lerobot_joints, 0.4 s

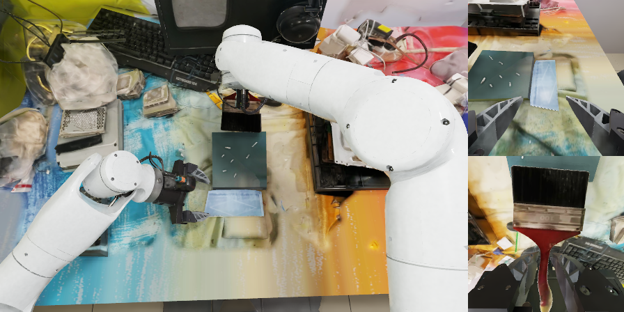R joints -165 87 135 -61 -8 -23 42, 616 -28 140, 44 -4 -90, 5 100 -2, 26. L joints 73 -37 -56 -113 -7 30 -65, 317 76 69, 0 -64 -77, -100 1 -1, 78. Camera 129 10 804, 38 -1 -93, -3 -100 0
{"right_j1.pos": -164.5, "right_j2.pos": 87.2, "right_j3.pos": 135.2, "right_j4.pos": -60.9, "right_j5.pos": -7.6, "right_j6.pos": -23.2, "right_j7.pos": 42.2, "right_grip.pos": 33, "left_j1.pos": 73.2, "left_j2.pos": -37.0, "left_j3.pos": -55.9, "left_j4.pos": -113.4, "left_j5.pos": -7.2, "left_j6.pos": 29.8, "left_j7.pos": -65.2, "left_grip.pos": 99}

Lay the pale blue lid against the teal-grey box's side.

{"right_j1.pos": -168.5, "right_j2.pos": 88.5, "right_j3.pos": 133.9, "right_j4.pos": -58.0, "right_j5.pos": -9.0, "right_j6.pos": -21.9, "right_j7.pos": 40.5, "right_grip.pos": 0, "left_j1.pos": 70.8, "left_j2.pos": -34.0, "left_j3.pos": -59.9, "left_j4.pos": -117.6, "left_j5.pos": -10.7, "left_j6.pos": 34.2, "left_j7.pos": -69.1, "left_grip.pos": 100}
